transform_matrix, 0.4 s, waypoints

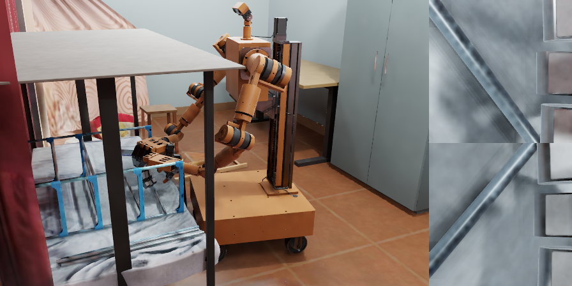R 543 46 53, 0 0 -100, -100 5 0, 35, tips -134 -54 130, -133 -94 128, -111 -122 127, -88 -147 114. L 523 187 52, -1 0 -100, 97 26 -1, 35, tips -133 62 127, -130 103 125, -106 129 125, -82 153 114. Base. Camera 592 2126 964, -17 -92 -34, -98 18 0
right matrix: -0.052 -0.999 0.001 0.543 -0.999 0.052 0.001 0.046 -0.001 -0.001 -1.000 0.053; gripper: 0.035; thumb: -0.134 -0.054 0.130; index: -0.133 -0.094 0.128; middle: -0.111 -0.122 0.127; ring: -0.088 -0.147 0.114
left matrix: -0.261 0.965 -0.007 0.523 0.965 0.261 -0.004 0.187 -0.002 -0.008 -1.000 0.052; gripper: 0.035; thumb: -0.133 0.062 0.127; index: -0.130 0.103 0.125; middle: -0.106 0.129 0.125; ring: -0.082 0.153 0.114
base: 0.000 0.000 0.000

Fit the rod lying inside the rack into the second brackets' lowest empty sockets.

right matrix: -0.035 -0.999 0.005 0.577 -0.999 0.035 -0.001 0.067 0.001 -0.005 -1.000 0.050; gripper: 0.034; middle: -0.110 -0.122 0.127
left matrix: -0.262 0.965 -0.005 0.557 0.965 0.262 -0.003 0.192 -0.001 -0.006 -1.000 0.047; gripper: 0.034
